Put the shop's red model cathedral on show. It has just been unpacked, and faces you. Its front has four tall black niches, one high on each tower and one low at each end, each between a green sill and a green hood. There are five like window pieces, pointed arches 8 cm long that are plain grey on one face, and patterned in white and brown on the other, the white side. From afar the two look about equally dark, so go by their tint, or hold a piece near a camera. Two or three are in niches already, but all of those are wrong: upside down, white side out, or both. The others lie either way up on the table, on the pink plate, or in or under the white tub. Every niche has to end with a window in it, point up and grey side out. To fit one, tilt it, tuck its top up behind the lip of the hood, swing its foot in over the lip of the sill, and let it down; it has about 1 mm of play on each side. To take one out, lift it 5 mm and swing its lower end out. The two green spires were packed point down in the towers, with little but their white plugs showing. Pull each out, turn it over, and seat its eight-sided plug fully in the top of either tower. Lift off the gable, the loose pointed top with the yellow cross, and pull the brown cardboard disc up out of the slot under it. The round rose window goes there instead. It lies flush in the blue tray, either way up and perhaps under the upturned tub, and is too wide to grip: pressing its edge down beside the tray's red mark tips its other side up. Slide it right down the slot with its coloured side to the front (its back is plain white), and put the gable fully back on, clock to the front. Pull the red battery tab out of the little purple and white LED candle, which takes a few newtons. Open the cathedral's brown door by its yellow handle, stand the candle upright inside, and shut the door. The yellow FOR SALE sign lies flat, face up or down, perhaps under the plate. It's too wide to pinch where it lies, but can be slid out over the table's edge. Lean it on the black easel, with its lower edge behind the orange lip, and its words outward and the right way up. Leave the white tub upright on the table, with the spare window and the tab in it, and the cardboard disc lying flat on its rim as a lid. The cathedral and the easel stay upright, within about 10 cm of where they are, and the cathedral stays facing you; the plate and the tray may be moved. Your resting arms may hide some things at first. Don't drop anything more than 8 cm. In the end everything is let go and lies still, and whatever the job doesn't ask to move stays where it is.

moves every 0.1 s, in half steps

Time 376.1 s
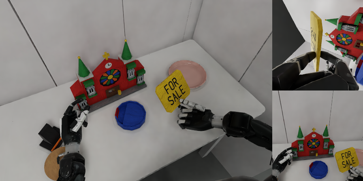C554 R543657357424445536460582541006e641662301 L455650346560451563434513574035e447666233

R425474520522494515499
R423472517522492515499
R423470517524492516499
R431472517522492515499 Le514512500
R429474514522492513499 Le514512500
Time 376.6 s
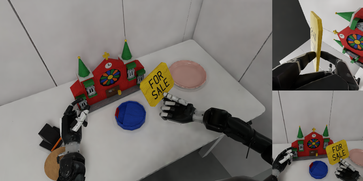C554 R527652361429432519449568553006e627669308 L454650347560451564433513573035e448667233

R425478516525494512499
R431478515521494511499 L504504501
R427482514521494511499e440500540
R425488518525496510499e436496541
R425490520525498508499
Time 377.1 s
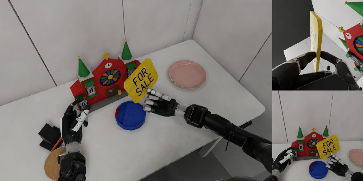C554 R511650364434425502443552563006e612670315 L455650347559450563433514573035e449668233

R423496517523500505499
R421500515522502501499
R417504513520502501499
R417502504520502499499
R417502500523502497499
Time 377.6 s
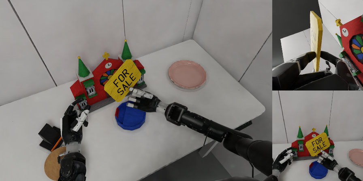C554 R495652367433427490444542572006e597670319 L455650347560451563433514573035e449668233

R424500495521502497499
R446496496512500500499
R456494494510500499499
R461494492512500498499
R463494493512500498499
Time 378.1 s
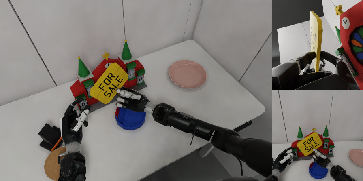C554 R482653366430432481446534577006e585669321 L455650347560451563433514573035e449668233

R467492491510500499499
R475492492508500501499
R479492493508500501499 Le508506499
R483494494506500501499 Le508506499
R482492495506500501499
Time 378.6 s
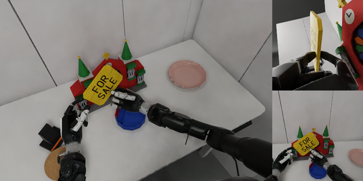C554 R477653364428434478447531579006e581668322 L455650347560451563433513573035e450668233

R482494495506500501499
R482492495506500501499e479502491
R488492496e485504492
R496492499
R500496500
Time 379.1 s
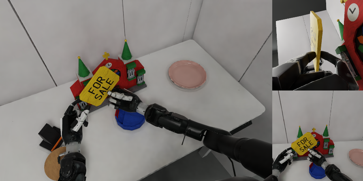C554 R474653363428435475447529580006e578668321 L455650347560451563433514573035e450669233

hold
hold
R500496500
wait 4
L507496505
L511492510
L512492514
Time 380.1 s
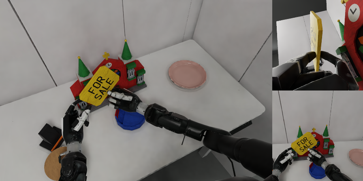C554 R474653363429435475446528579006e578668321 L456650347560451563434514573035e451669234

L509490509
L507490511
L507490511502498498500
L508490513
L508492513
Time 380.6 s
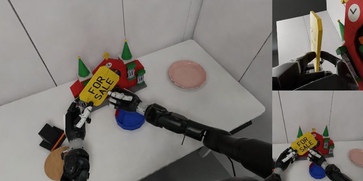C554 R474653363429435475446528579006e578668321 L458648349559450563433514573035e452669236

L503494508500500500468
L499496504500500500468
L498500502500498500495
hold
hold
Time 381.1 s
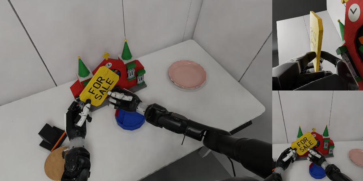C554 R474653363429435475446528579006e578668321 L458648350559449563433513573007e452669237

hold
hold
R500500500500502500528
R500500500500502500528
R517512506500500500517
R536528515500500500505
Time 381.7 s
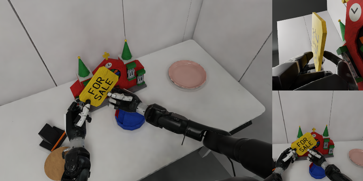C554 R475653363429434474445527579022e579668321 L458649350559450564433514573007e452669237

R548526519
R553520522
R564502521
R574488519
R568490518
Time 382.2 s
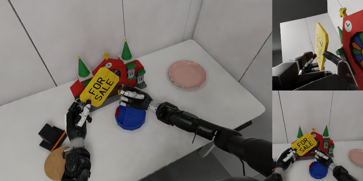C554 R488654367429434475446527580022e589669321 L458649350559450564433514573007e452669237

R572494520502514498500
R574496517500526498500
R555500508500520498500e537522467
R558500506500522500500e534522462
R569498514498528500500
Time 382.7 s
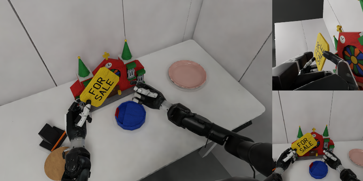C554 R502652370425435487461527588022e599672316 L458649350559450564433514573007e452669237

R553498508498520500500
R553500508500518500500
R553498510500522500500
R555496510500522500500e518518460
R534502505500512500500e506516469
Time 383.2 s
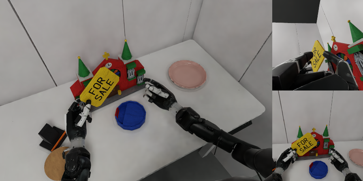C554 R514650373424435499476526593022e605675310 L458649350559450564433514573007e452669237

R529504506498510500500
R524502503498510500500
R524500501498510500500
R522500501500510500500
R520500503500508500500
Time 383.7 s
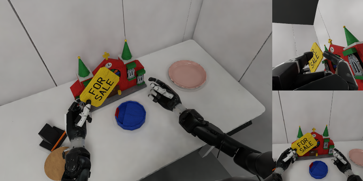C554 R518651373424435505483527595022e606677306 L458649350559450564433514573007e452669237

R520500503500508500500
R518500503500508500500e497510479
R518500505500508500500e495510477
R514502502
R506504499
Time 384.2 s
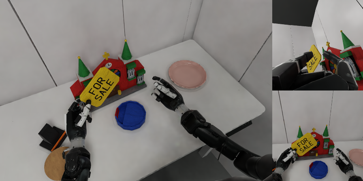C554 R522650374425434508487526596022e606678303 L458649350559450564433514573007e452669237

R502504500
hold
hold
L475490490501500506498
L448482481504498513498
L425476473504496517498
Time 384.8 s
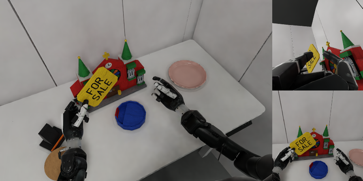C554 R522650374425435508488527596022e606678303 L454646349561451562433510574007e450668236

L440484479503496510498
L453492463498492512498
L461494444496488514498
L465494436494486513498
L453512433490484513498
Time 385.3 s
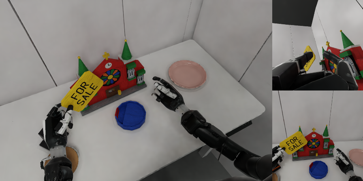C554 R522650374425435508488527596022e606678303 L444642339560457567427503568007e444664226

L453524433486484514498
L453530435484484514498
L448534438482484514498
L443536444482486514498e491480436
L443536447480486513498e492480442
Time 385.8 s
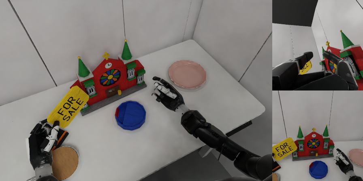C554 R522650374425435508488527596022e606678303 L433647326556471578419501559007e441660212

L440542451476484511498
L444546456475484509498
L449542462477484507498
L452548465475484505498
L460552468474484500498
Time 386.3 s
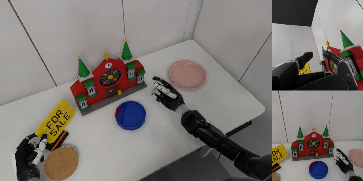C554 R522650374425435508488527596022e606678303 L422657318546489588412507547007e439656204

L467546473476486499498
L472540482484490498498
L475534490488494498498
L475534494490494497498e488484500
L480528495492496497498e486482502
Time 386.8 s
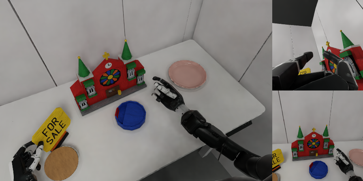C554 R522650374425435508488527596022e606678303 L417666315541498591410514541007e438654203

L480518499
L480514501
L481510503
L486512502498500498498
L488514502
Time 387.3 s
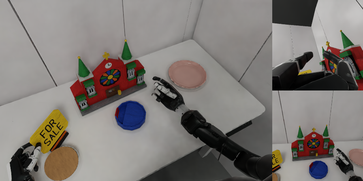C554 R522650374425435508488527596022e606678303 L413668315540500592409515539007e437653204

L487514504
L490510503
L496506501
hold
hold
